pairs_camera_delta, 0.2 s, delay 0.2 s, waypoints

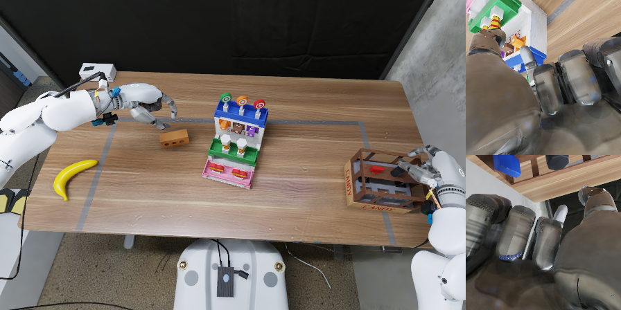R 498 9 710, -16 -8 98, -86 49 -10, 23, tips -61 -148 229, -58 -178 229, -28 -145 132, -7 -147 129, 13 -153 122. L -187 -101 745, 32 53 79, 33 -84 43, 25, tips -66 150 217, -66 183 218, -33 152 123, -12 153 120, 8 159 113. Camera 848, 0 -46 -89

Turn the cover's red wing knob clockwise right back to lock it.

R: position x=-46 y=+24 z=+16 rotation rx=+1.7 ry=-3.2 rz=-16.1 grip=+3 thumb thumb_x=+0 thumb_y=-1 thumb_z=+0 index index_x=+0 index_y=+1 index_z=+0 middle middle_x=+0 middle_y=+0 middle_z=+0 | L: position x=-1 y=-1 z=+0 rotation rx=-0.1 ry=-0.1 rz=+0.1 grip=+2 thumb thumb_x=+0 thumb_y=+1 thumb_z=+0 index index_x=+0 index_y=-1 index_z=+0
